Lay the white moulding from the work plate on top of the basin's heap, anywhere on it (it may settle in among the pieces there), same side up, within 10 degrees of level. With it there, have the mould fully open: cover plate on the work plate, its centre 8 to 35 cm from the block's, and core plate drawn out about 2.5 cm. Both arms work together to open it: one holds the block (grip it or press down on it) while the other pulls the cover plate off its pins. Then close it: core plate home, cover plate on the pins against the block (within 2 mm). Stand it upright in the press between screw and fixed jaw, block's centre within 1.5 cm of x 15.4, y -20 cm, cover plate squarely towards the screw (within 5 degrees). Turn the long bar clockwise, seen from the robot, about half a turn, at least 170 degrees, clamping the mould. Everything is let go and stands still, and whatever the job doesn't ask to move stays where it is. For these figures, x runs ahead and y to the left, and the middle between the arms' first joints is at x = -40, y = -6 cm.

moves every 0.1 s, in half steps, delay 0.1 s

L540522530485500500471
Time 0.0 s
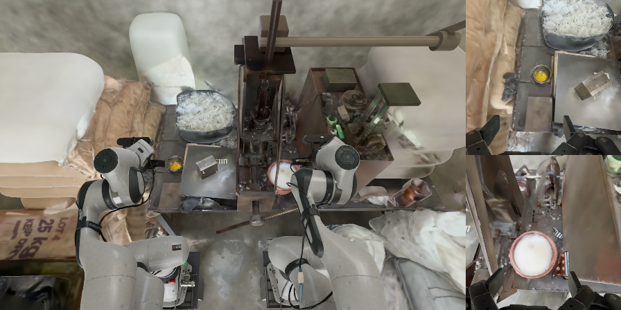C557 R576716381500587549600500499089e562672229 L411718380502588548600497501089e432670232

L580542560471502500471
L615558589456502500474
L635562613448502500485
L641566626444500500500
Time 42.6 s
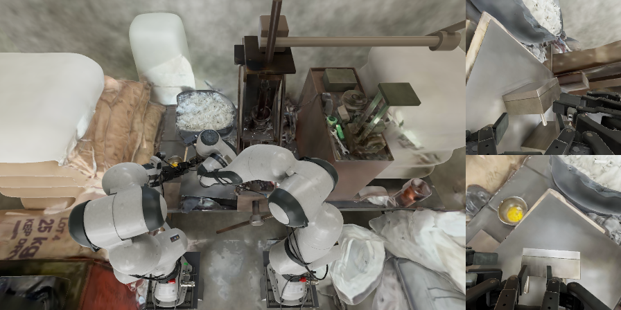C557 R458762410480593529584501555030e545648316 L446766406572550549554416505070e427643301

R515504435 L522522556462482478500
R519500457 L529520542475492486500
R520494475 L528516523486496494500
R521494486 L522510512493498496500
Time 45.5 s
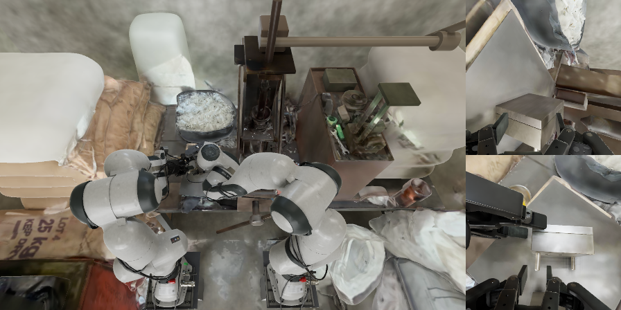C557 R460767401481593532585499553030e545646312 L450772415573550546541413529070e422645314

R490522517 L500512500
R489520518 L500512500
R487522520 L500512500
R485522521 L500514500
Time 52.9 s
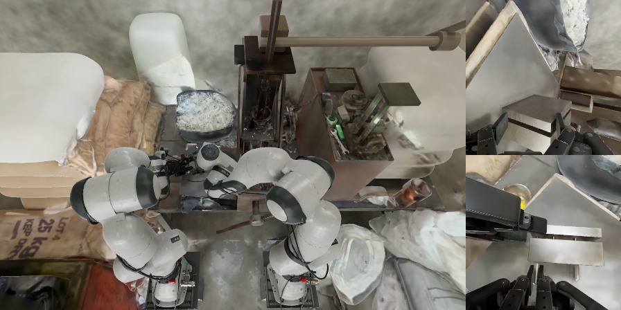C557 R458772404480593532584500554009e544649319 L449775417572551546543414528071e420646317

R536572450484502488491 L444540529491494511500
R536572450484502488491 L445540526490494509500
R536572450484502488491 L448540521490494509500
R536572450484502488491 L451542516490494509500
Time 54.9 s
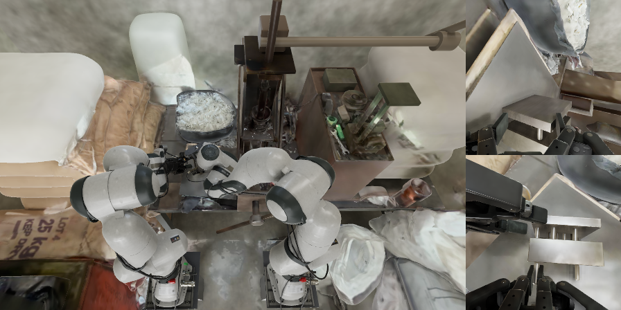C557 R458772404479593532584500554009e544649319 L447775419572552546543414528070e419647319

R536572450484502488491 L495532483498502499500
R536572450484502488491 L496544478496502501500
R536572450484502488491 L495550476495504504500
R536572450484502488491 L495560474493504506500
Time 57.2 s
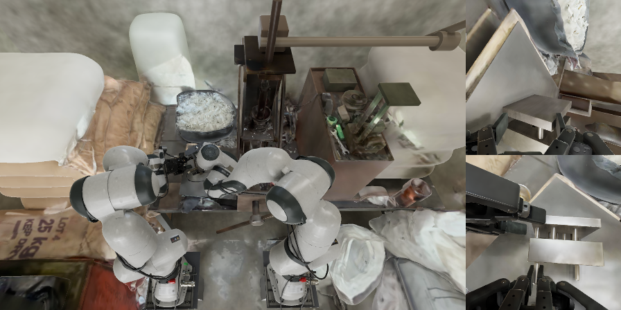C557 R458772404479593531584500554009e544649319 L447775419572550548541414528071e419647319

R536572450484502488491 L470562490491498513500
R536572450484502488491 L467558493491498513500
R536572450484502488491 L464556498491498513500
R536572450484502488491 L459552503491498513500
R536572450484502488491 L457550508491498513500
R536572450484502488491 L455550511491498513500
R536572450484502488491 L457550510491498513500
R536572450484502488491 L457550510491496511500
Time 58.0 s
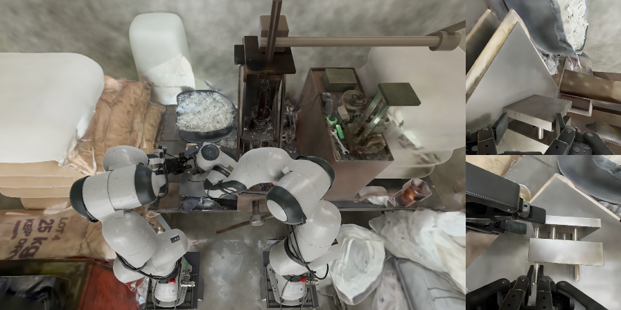C557 R458772404479593532584500554009e544649319 L447775419572551547542414528070e419647319

R536572450484502488491 L457550508491496511500
R536572450484502488491 L457552508491496511500
R536572450484502488491 L500500500500500500500
R536572450484502488491
R536572450484502488491
R536572450484502488491
R536572450484502488491
R536572450484502488491
R536572450484502488491
R536572450484502488491
R536572450484502488491
R536572450484502488491
R536572450484502488491
R536572450484502488491
R536572450484502488491 L499510496
R536572450484502488491 L498518492499502498500
R536572450484502488491 L496534485496502501500
R536572450484502488491 L494546481494504502500
R536572450484502488491 L493554477493504504500
R536572450484502488491 L492562473491504505500
R536572450484502488491 L491568469490504507500
R536572450484502488491 L491574467490504507500
R536572450484502488491 L490580465488504508500
R536572450484502488491 L489584462486504510500
R536572450484502488491 L488590460486504510500
R536572450484502488491 L490594457484504511500
R536572450484502488491 L490594457484504511500
R536572450484502488491 L490594457484504511500
R536572450484502488491 L490594457484504511500
R536572450484502488491 L490594457484504511500
R536572450484502488491 L490594457484504511500
R536572450484502488491 L490594457484504511500
R536572450484502488491 L490594457484504511500
R536572450484502488491 L490594457484504511500
R536572450484502488491 L485592463487502512500
R536572450484502488491 L482586468489498512500
R536572450484502488491 L478580473489496513500
R536572450484502488491 L474572481491496513500
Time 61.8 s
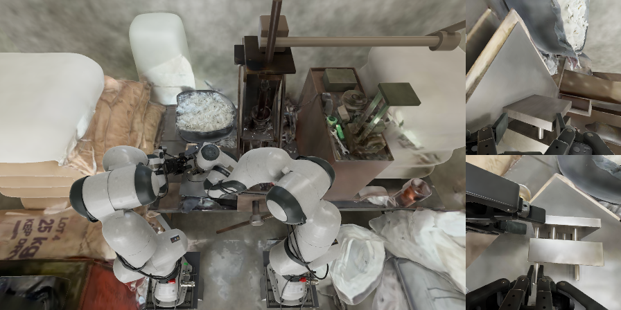C557 R458772404479593531584500554009e544649319 L447775419572550548541413528071e419647319

R536572450484502488491 L468566489492496515500
R536572450484502488491 L463560494490498515500
R536572450484502488491 L460558499490498515500
R536572450484502488491 L457554502490498515500
R536572450484502488491 L452552508490498515500
R536572450484502488491 L449548513490496515500
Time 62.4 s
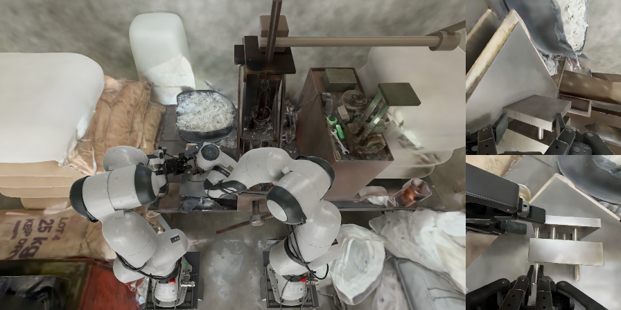C557 R458772404479593532584500554009e544649319 L447775419572550548541413528071e419647319

R536572450484502488491 L449546517491496513500
R536572450484502488491 L448546515491494513500
R536572450484502488491 L450546514491494513500
R536572450484502488491 L450546514491494511500
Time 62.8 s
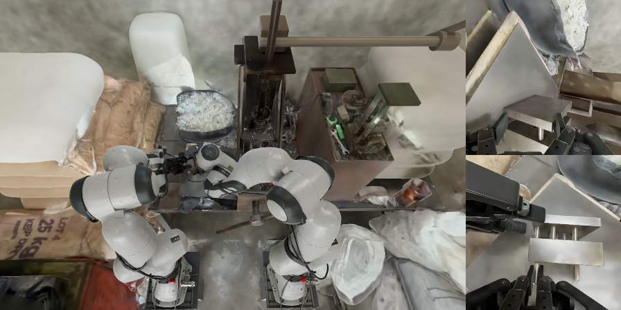C557 R458772404479593532584500554009e544649319 L446775419572551547542414528070e419647319

R536572450484502488491 L452546514491494511500
R536572450484502488491 L500500500500500500500
R536572450484502488491
R536572450484502488491
R536572450484502488491
R536572450484502488491
R536572450484502488491
R536572450484502488491
R536572450484502488491
R536572450484502488491
R536572450484502488491
R536572450484502488491
R536572450484502488491
R536574450484502488491 L499510496
R536574450484502488491 L498518492500504500500
R535574448484502488491 L496534485498504501500
R535574448484502488491 L494546479497504503500
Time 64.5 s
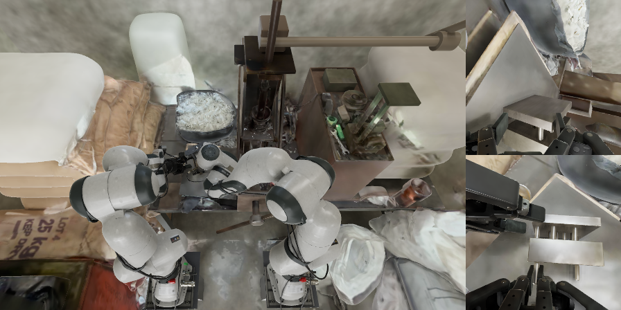C557 R458772404479593532584500554009e544649319 L446775419572551547542414528070e419647319

R535574448484502488491 L493554477495506504500
R535574448484502488491 L492562473492506507500
R535574448484502488491 L491568469490506509500
R535574448484502488491 L491574467490506509500
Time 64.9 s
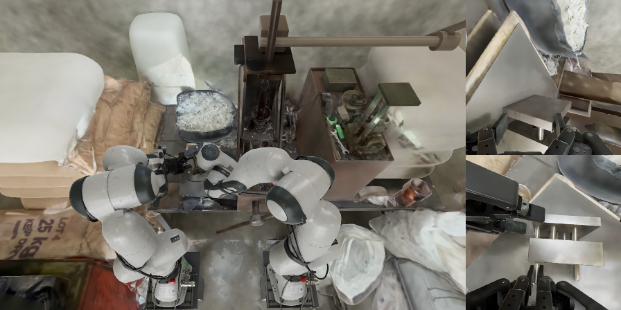C557 R458772404479593532584500555009e544649319 L447775419572550548541413528071e418647319

R535574448484502488491 L490580465488506510500
R535574448484502488491 L489584462486506510500
R535574448484502488491 L488590460485506513500
R535574448484502488491 L488594458485506513500
R535574448484502488491 L488594458485506513500
R535574448484502488491 L488594458485506513500
R535574448484502488491 L488594458485506513500
R535574448484502488491 L488594458485506513500
R535574448484502488491 L488594458485506513500
R535574448484502488491 L488594458485506513500
R535574448484502488491 L488594458485506513500
R535574448484502488491 L488594458485506513500
R535574448484502488491 L485592463487504512500
R535574448484502488491 L482586466487500514500
R535574448484502488491 L479582471489498513500
R535574448484502488491 L474576476492496515500
R535574448484502488491 L468568484492496515500
R535574448484502488491 L464562492490496515500
R535574448484502488491 L460558497490496515500
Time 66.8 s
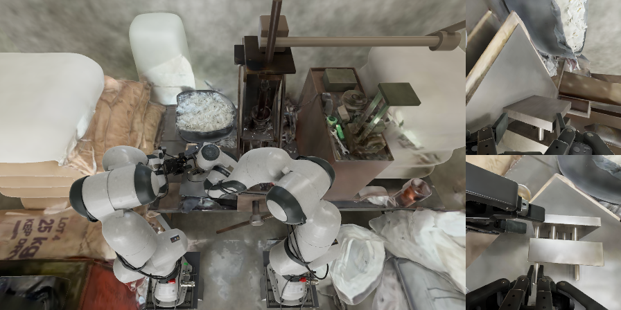C557 R458772404479593532584500555009e544649319 L447775419572549549541413528071e419647319

R535574448484502488491 L455554503490496515500
R535574448484502488491 L452550508490496515500
R535574448484502488491 L447548511490496515500
R535574448484502488491 L444546516490496515500
R535574448484502488491 L442544521490494515500
R535574448484502488491 L442546521489494513500
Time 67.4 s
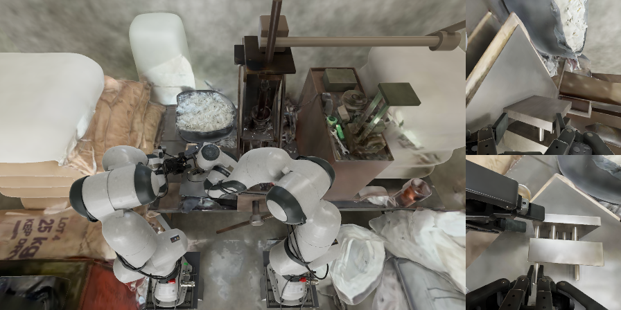C557 R458772404479593532584500555009e544649319 L446775420572550548542414528071e419647319

R535574448484502488491 L445546520491494513500
R535574448484502488491 L449546517491494511500
R535574448484502488491 L450548514491494511500
R535574448484502488491 L450548514491494511500
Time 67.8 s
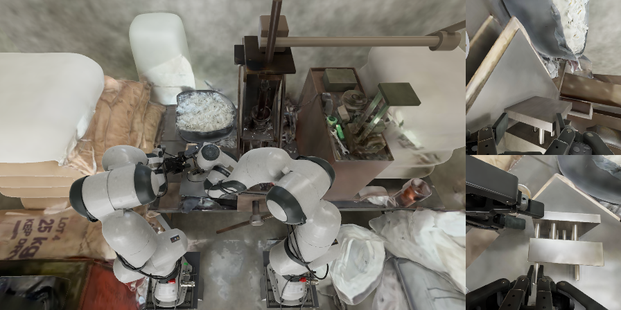C557 R458772404479593532584500555009e544649319 L445775421571551548543414528070e418647319

R535574448484502488491 L500500500500500500500
R535574448484502488491
R535574448484502488491
R535574448484502488491
R535574448484502488491
R535574448484502488491
R535574448484502488491
R535574448484502488491
R535574448484502488491
R535574448484502488491
R535574448484502488491
R535574448484502488491
R530568458485502490491 L499510496499502498500
R522562467487502491491 L498518492499504498500
R518556474488502493491 L497534484496506499500
R513552482490502495491 L496546480494506502500
R510548485491502496491 L495554476492506502500
R507546488491502496491 L494562473491508505500
R505544490491502498491 L494568471490508507500
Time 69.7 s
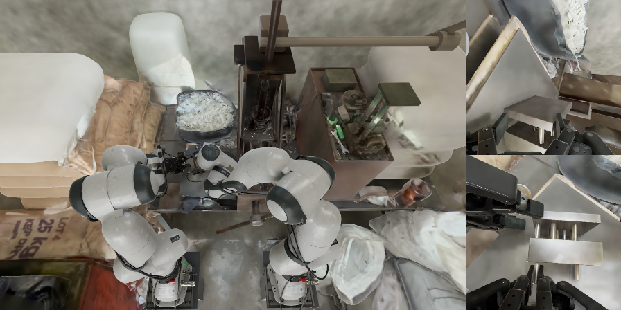C557 R458772404479593532584500555009e544649319 L445775421572550548541413528070e418647320

R504542493491502498491 L492574467488508508500
R503542495491502498491 L492578465486508510500
R499540498491502498491 L491584463486508510500
R498538501494502500491 L490590459484508511500
R497536503494502500491 L490594457482508511500
R497536503494502500491 L490594457482508511500
R497536503494502500491 L490594457482508511500
R497536503494502500491 L490594457482508511500
R497536503494502500491 L490594457482508511500
R497536503494502500491 L490594457482508511500
R497536503494502500491 L490594457482508511500
R497536503494502500491 L490594457483508513500
R497536503494502500491 L490594457483508513500
R497536503494502500491 L495596454482512511500
R497536503494502500491 L498592449480516510500
R497536503494502500491 L504590443480518510500
R497536503494502500491 L508586435477518509500
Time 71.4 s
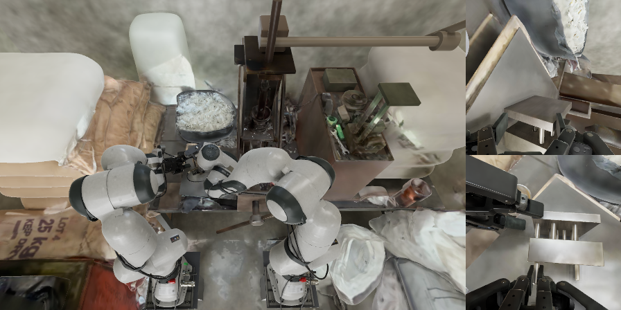C557 R458772404479593532584500555009e544649319 L445775421573550547541414528071e418647320

R497536503494502500491 L516584427479516508500
R497536503494502500491 L522580419480516510500
R497536503494502500491 L528578411482514509500
R497536503494502500491 L534574403482514509500
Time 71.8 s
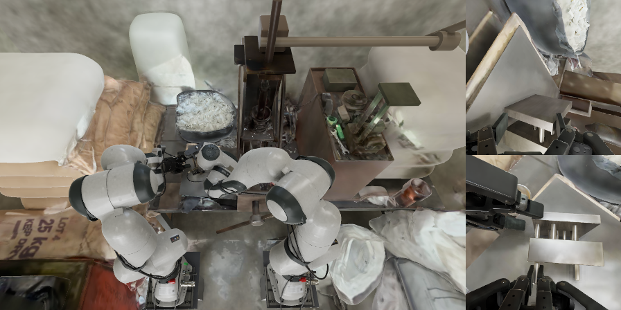C557 R458772404479593532584500555009e544649319 L445775420573550546541414529071e418647320

R497536503494502500491 L539572397482514509500
R497536503494502500491 L538570400482514511500
R497536503494502500491 L535568405482512511500
R497536503494502500491 L529566414484512511500
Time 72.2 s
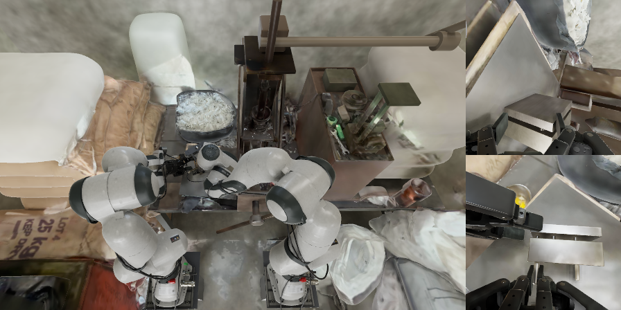C557 R458772404479593532584500555009e544649319 L448775415574551544542414529071e419646318

R497536503494502500491 L529564419484510511500
R497536503494502500491 L529564419484512511500
R497536503494502500491 L532564416484512511500
R497536503494502500491 L535562413484514511500
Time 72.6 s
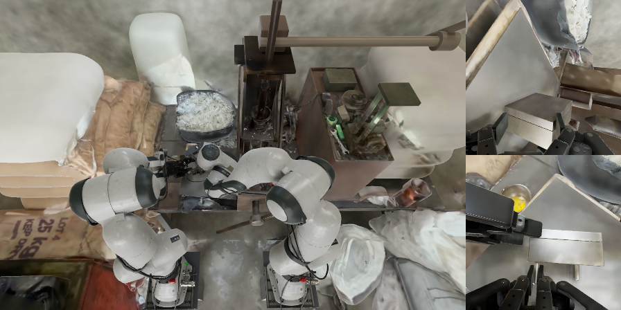C557 R458772404479593532584500555009e544649319 L449775414574551545541414530071e420646316

R497536503494502500491 L533562413484514511500
R497536503494502500491 L534560415486514510500
R497536503494502500491 L533560420486514510500
R497536503494502500491 L532558422486516510500
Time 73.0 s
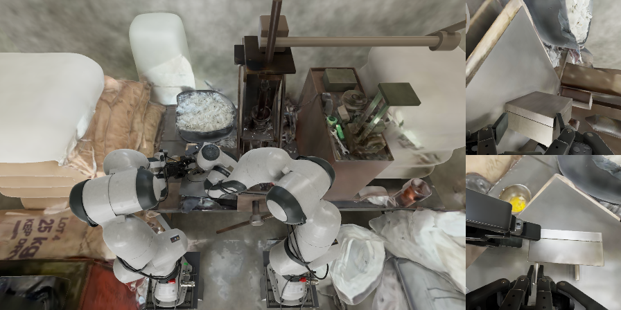C557 R458772404479593532584500555009e544649319 L449775413573551545541414531070e421646315

R497536503494502500491 L500500500500500500500
R497536503494502500491 L500500500
R497536503494502500491
R497536503494502500491
R497536503494502500491
R497536503494502500491
R497536503494502500491
R497536503494502500491
R497536503494502500491
R497536503494502500491
R496536501494502500491
R496536501494502500491
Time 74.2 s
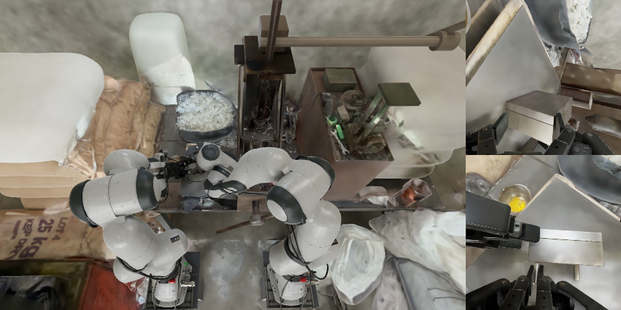C557 R458772404479593532584500555009e544649319 L449775413573551545541414531070e421645315

R498520501496502499491 L492486494505502503500
R500504500498504499491 L485472490509506504500
R500502500499504498515 L481464470522514512464
R500500500499504498515 L484458451535524519464
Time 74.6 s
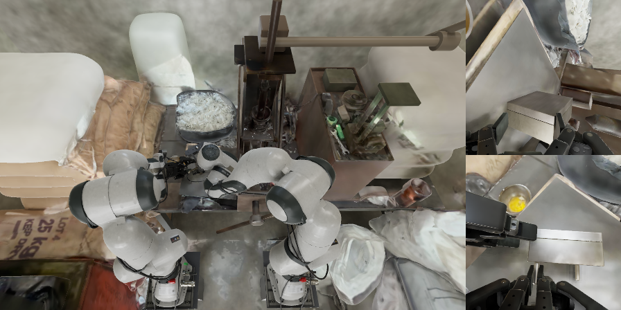C557 R458772404479593532584500555009e544649319 L448775412573551546542414529068e421645313

R501496498499504498515 L490460430548534528468
R503492495499504498505 L494466414556540536478
R507466488 L502472412561544539489
R513440480 L507474415564546540500
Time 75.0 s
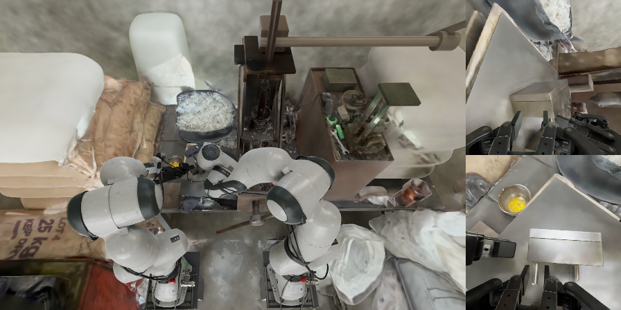C557 R458772405479593531584501554025e544648318 L446771404573550547556417502034e424643306

R518428484499502498476 L516478425564546540500
R527426486498502494476 L520484434564546540500
R531442506498502492480 L530490446564546540500
R531460522498502492490 L540494457564546540500
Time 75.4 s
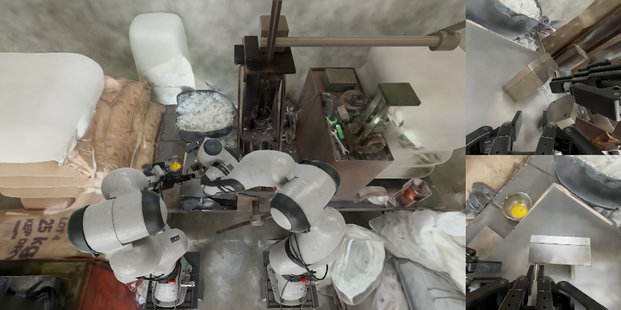C557 R459763405477592532584502554005e545646313 L447771394573550546567435464034e428642296

R528474538496502493500 L551498467566546539500
R521480550494502493500 L558500471566546539500
R515482558492502494500 L559504473564544542500
R508482562492500494500 L555506476564544542500
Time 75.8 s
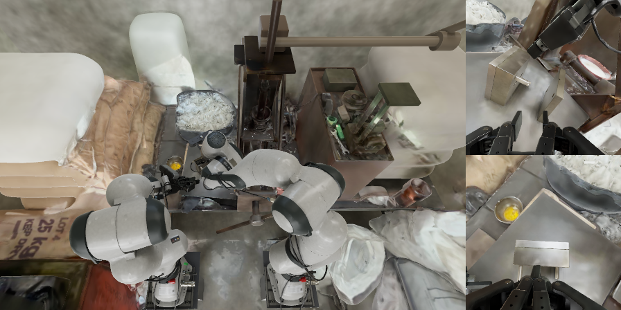C557 R465758411479592532585500553000e547646311 L454772388574549546565466432034e431642292

R500490544492500494500 L547508482552534537500
R493498525493500496500 L539510491539526528500
R488502508493500496500 L524506497525516520500
R487502499493502498500 L513502502512510513500
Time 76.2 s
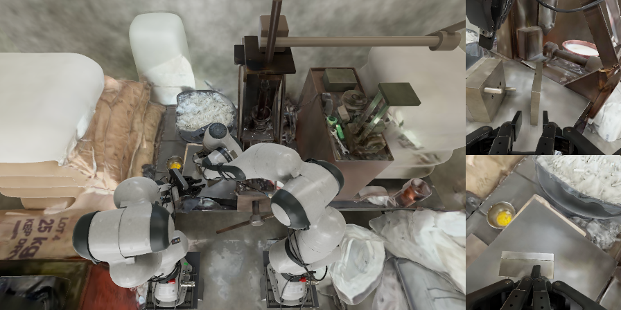C557 R467757418480593531584500554000e547647315 L461773386574549546556494417034e433643290

R491500496495502497500 L506500505507506508500
R491498496495502497500 L504500505504504507500
R491498496495502497500 L504500505502502506500
R491498496495502497500 L504500505
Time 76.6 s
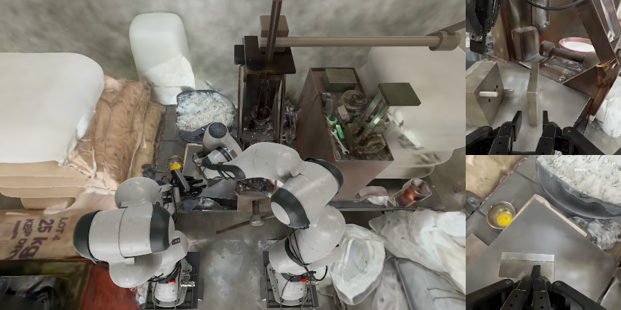C557 R466757418480593531584500554000e547647316 L462773385574549546554499416034e433643290

R491498496495502497500 L504500505
R491498496495502497500 L504500505
R491498496 L504500505
R491500496 L504498505
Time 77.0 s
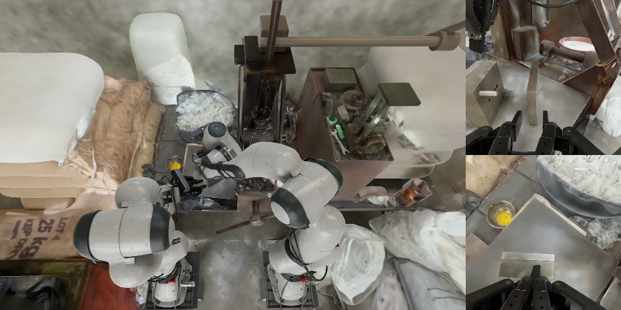C557 R466757418481593530584500554000e547647316 L462774385574549546553499415034e433643290

R495502497 L502496506
L502494506
L500494506
L500496506
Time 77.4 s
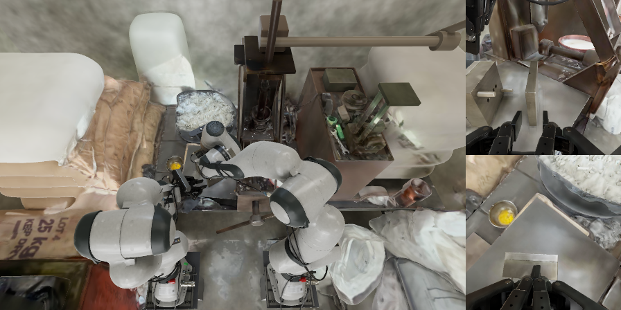C557 R465757418481594529584500554000e546647316 L462774385573550546553500415034e434643290

L499496504
L501496504
L501496504
L501496504
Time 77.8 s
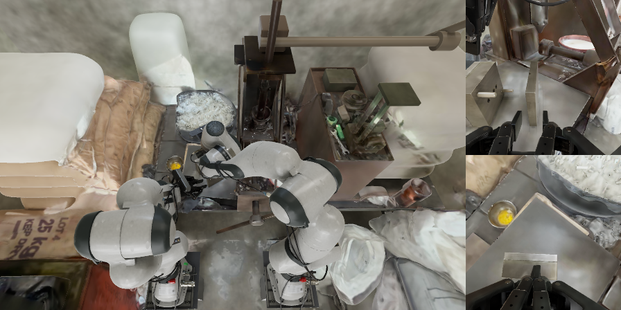C557 R465757418481594529585500553000e546647316 L462774385573550546553500415034e434643289

L499498504
L499498504
L499498504
L501498504
L501498504
L501498504
L499498504
R496516507 L510506514
R489532513 L523514522
R489540513 L533524528
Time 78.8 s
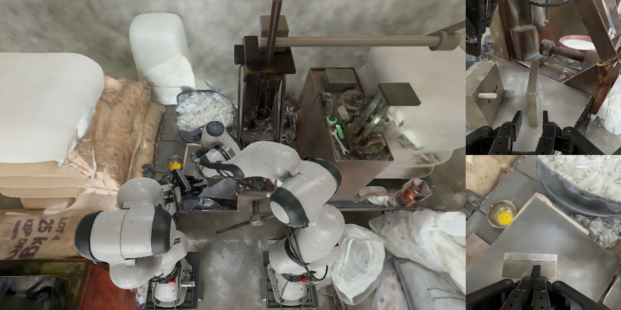C557 R465758418482594529585500553000e546647317 L462773386573550546553500415034e434643290

R486542517 L542532530
R486538517 L542538531
R485534515 L542542531
R487522514 L530536525
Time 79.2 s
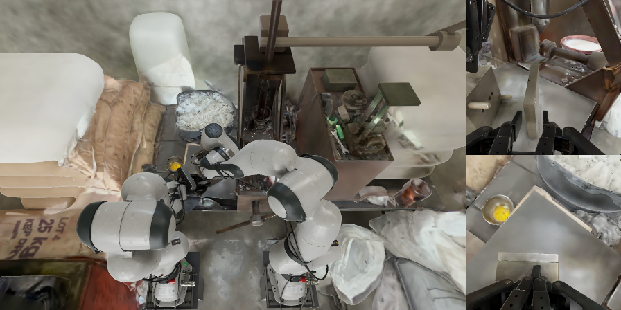C557 R465764418483595527585500552001e545649321 L468776390573550547554501416034e433643295

R489512512505498503500 L518528518
R492512507 L507520510
R493520504 L502514508
R497534497499498502500 L502512506
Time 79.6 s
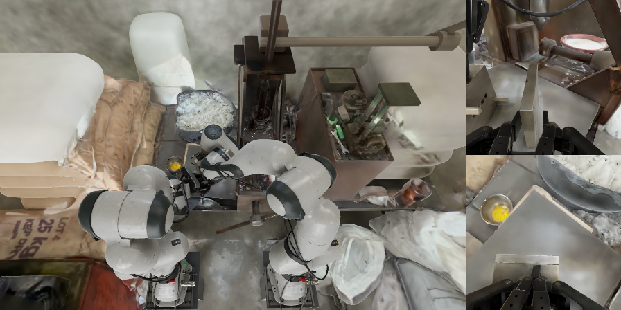C557 R465765419484595528585499552000e545650322 L471778391573550546553500415034e432643301

R498544492496498501500 L500510506
R501552489 L500510506
R502560487494498500500 L500510506
R504564484492498500500 L500510506
R505570482491498498500 L501510504
R507576479489498499500 L501508504
R506582477489498497500 L499506504
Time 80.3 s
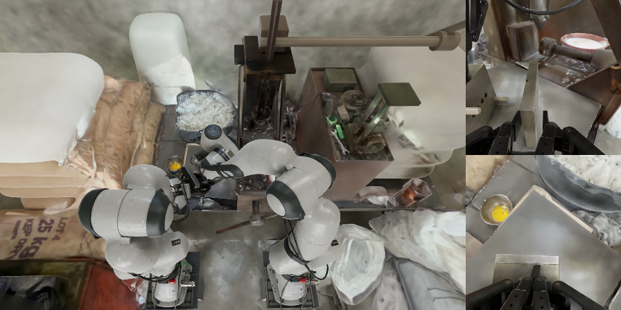C557 R465765419484595528585499552000e545650322 L471779392573550546553500415034e431643303

R507586475487496498500 L499504502
R509588474487496498500 L499502502
R509588474487498498500
R509588474487498498500
R509588474487496498500
R509588474487496498500
R509588474487496498500
R509588474487496498500
R509588474487496498500
R509588474487496498500
R509588474487496498500
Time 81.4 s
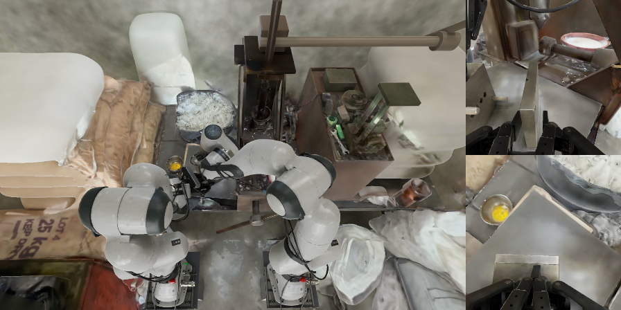C557 R465765419484595528585499552000e545650322 L471780392573550546553500415034e431643304

R509588474487496498500
R509588474487498498500
R509588474487496498500
R509588474487496498500
R509588474487498498500 L500500500500500500466
R509588474487498498500 L500500500500500500466
R509588474487496498500 L500500500500500500470
R509588474487496498500 L500500500500500500481
